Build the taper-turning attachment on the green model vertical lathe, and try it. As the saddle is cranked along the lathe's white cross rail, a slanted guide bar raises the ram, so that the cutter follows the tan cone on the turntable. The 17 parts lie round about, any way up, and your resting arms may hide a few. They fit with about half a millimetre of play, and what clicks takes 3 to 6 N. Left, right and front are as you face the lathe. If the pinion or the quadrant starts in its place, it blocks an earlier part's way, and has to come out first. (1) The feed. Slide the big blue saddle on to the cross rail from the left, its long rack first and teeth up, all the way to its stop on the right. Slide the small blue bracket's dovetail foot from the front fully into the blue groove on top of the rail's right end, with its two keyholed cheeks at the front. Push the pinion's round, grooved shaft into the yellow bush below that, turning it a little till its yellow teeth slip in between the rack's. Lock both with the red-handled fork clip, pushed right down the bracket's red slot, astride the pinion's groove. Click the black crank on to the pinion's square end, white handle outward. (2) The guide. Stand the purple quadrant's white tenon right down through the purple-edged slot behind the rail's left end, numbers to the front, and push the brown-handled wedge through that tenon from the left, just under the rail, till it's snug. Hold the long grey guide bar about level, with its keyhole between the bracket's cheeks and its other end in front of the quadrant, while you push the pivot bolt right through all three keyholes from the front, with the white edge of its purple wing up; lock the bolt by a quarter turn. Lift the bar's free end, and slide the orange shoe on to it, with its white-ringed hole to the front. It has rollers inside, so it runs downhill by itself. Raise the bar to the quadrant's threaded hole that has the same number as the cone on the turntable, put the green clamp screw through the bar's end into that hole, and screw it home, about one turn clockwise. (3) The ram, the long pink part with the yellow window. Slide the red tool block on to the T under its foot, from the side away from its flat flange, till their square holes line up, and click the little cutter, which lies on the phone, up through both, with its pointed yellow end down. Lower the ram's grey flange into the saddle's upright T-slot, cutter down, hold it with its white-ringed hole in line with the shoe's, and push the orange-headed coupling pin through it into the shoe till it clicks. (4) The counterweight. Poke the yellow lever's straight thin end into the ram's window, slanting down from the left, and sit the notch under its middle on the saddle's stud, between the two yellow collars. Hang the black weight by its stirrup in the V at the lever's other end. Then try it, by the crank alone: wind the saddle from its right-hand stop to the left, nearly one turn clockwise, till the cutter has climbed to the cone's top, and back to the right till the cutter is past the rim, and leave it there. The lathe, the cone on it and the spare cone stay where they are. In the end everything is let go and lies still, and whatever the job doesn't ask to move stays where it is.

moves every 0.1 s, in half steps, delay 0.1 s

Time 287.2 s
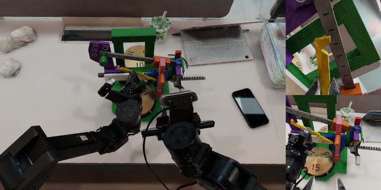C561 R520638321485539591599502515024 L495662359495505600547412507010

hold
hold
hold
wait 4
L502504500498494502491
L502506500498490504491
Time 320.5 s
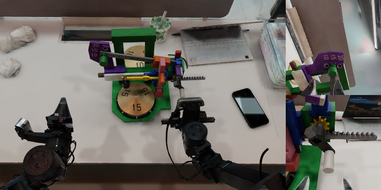C561 R538683348497521598600500503036 L450645324492507599517402509019

R499512540
R500508534
R500506526
R501506522500502500500
R501504512
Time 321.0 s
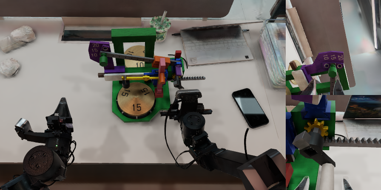C561 R538685356497521598600500503036 L450645324492507599517402509019

R502502506
R502504502498502500469
R502504502498502500469
R502504502498500498483
R500504502498500498492
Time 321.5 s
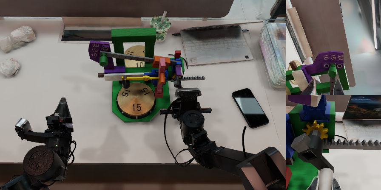C561 R538685356497520598600500503015 L450645324492507599517402509019

R500504502500500500492
R502504500500500500492
hold
hold
hold
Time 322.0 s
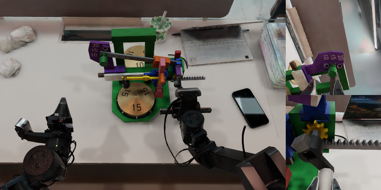C561 R538685357497520598600500503015 L450645324492507599517402509019

hold
R496500498
R490500497
R488500497
R486502497
R482504497
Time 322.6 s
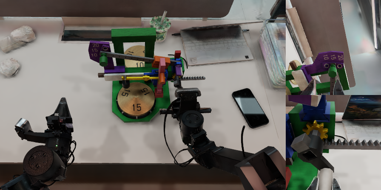C561 R538685357499520598600500501015 L450645324492507599517402509019

R482504497
R480502497
R474502498
R474502498
R472498498
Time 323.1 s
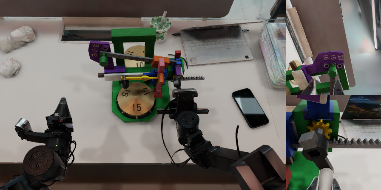C561 R536685356501520598600499500015 L450645324492507599517402509019

R472496498
R472494498498494502490
R470490498500494504490
R468488498500494504490
R472488498502494504490
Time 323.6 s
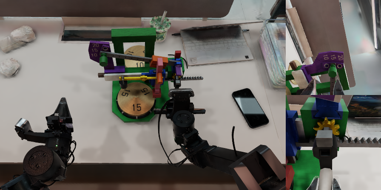C561 R533686356501522598600498499015 L450645324492507599517402509019

R472484498502494504490
R472480498502494504490
R470480498502494504490
R472476498502494504490
R472472498504492506490
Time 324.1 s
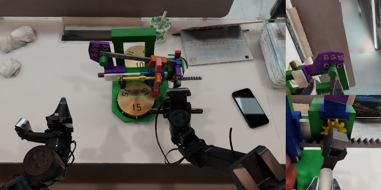C561 R531685356502523597600497498015 L450645324492507599517402509019

R472472498504492506490
R474468498504494506490
R474464498506494506490
R474464498507494508490
R478460497507494508490
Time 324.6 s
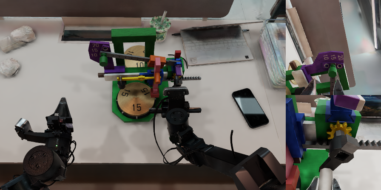C561 R529684356501525597600496500015 L450645324492507599517402509019

R478456497509494507490
R482456499509496507490
R488456501508500505490
R492454501508500505490
R494456500508500505490
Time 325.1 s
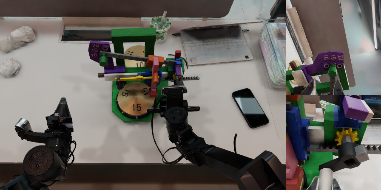C561 R527682356498526597600497503015 L450645324492507599517402509019

R498454502511502507490
R502452502510504505490
R504454502510504505490
R508456501508504505490
R510460501508504503490
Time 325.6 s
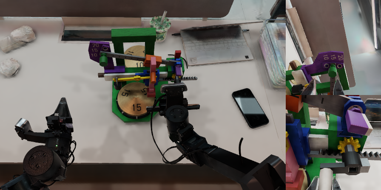C561 R526678355496524597600498505015 L450645324492507599517402509019

R510464501506504504490
R514462503508506503490
R518460503508508503490
R520464503508508501490
R524468502506508502490
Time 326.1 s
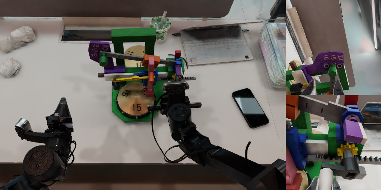C561 R527674355494524597600499506015 L450645324492507599517402509019

R526472502506508502490
R526474502506508502490
R528476504506508500490
R532478504506510500490
R534478504506510500490
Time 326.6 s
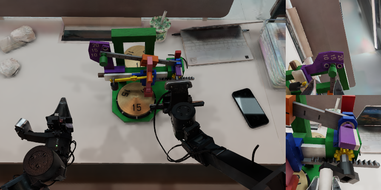C561 R528672355492523597600500508015 L450645324492507599517402509019

R536480504506512500490
R540484503504512500490
R538486505504512500490
R540490505504512498490
R538496503504512498490
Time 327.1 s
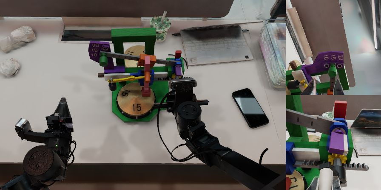C561 R531670356492522597600501508015 L450645324492507599517402509019

R538496503502512498490
R542500505502512498490
R546504505502514496490
R542506505500514496490
R540510503498512496490
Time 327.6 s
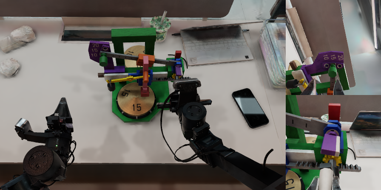C561 R533670356492520598600502508015 L450645324492507599517402509019

R540514503498512496490
R540516503498512496490
R532518502498510496490
R532522502498510496490
R524522502498508496490
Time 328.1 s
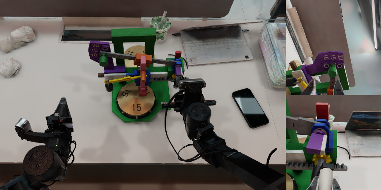C561 R538671356495519598600502505015 L450645324492507599517402509019

R518522501498504496490
R510520501
R510520501
R506520500
R502514500
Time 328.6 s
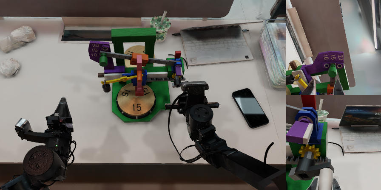C561 R541675356498520598600500503015 L450645324492507599517402509019

R500514500
R500514500
R498514500
R496516498
R494516498
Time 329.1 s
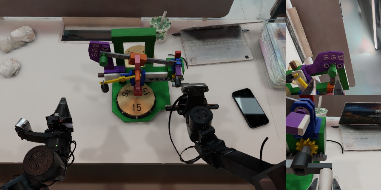C561 R542679357498521598600499502015 L450645324492507599517402509019

R494514498
R492512499
R490512499
R488512499
R488510497
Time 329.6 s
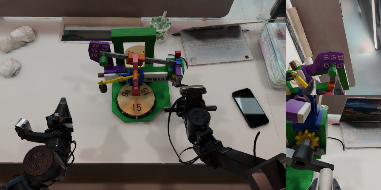C561 R541682357498520598600499502015 L450645324492507599517402509019

R492506499
R494504498
R494502498
R496500498
R496500498
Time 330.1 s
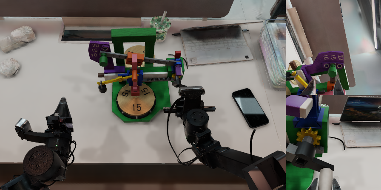C561 R540682357498520598600499502015 L450645324492507599517402509019

R496500498
R496500498
R500496498
R506490498
R504490498
R504486498
R504480498
R504480500
R502480500
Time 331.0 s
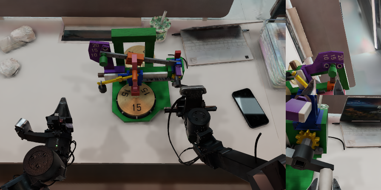C561 R541681356497522598600499503015 L450645324492507599517402509019

R502476500
R502476500
R500472500
R500470500
R500470500
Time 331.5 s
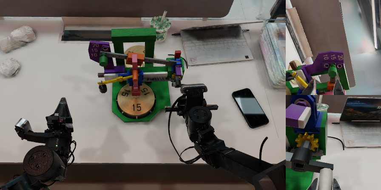C561 R541679356497523597600499503015 L450645324492507599517402509019

R498468500
R494468500
R494468500
R490466501
R486464501506500504490
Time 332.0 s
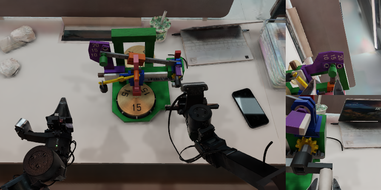C561 R542677356499524597600498502015 L450645324492507599517402509019

R484464501506498504490
R482464501508498503490
R478462501508496503490
R476462502508496503490
R472464502508494505490
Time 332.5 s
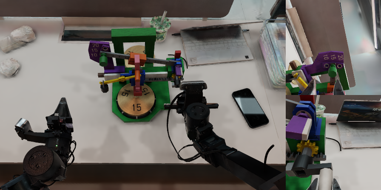C561 R541675356502525597600496499015 L450645324492507599517402509019

R468464500508494505490
R466466500509492507490
R462468501509490507490
R460474501506488506490
R458474501506488506490
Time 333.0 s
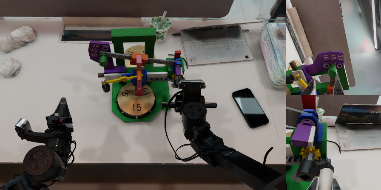C561 R540673356504523597600497496015 L450645324492507599517402509019

R456480501504488506490
R456486501504488506490
R464492500502488504490
R470500500500490502490
R472504500498492502490
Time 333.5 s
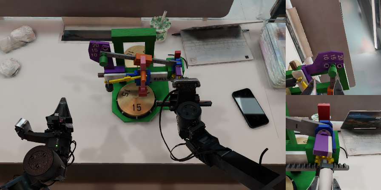C561 R534670356501520598600499499015 L450645324492507599517402509019

R474504500498494502490
R480508499
R482510499
R482510499
R484512499
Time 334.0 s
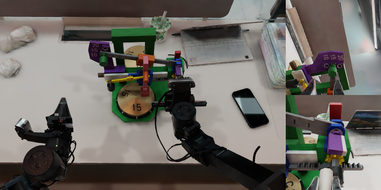C561 R530671356499521598600500501015 L450645324492507599517402509019

R486512499
R488512499
R492514501
R492514501
R492516499
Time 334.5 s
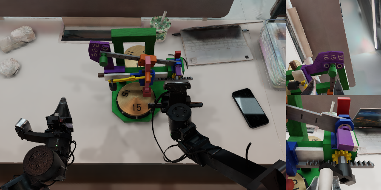C561 R527673356498521598600500502015 L450645324492507599517402509019

R494516498
R496516500
R496516500
R498518498
R498516498
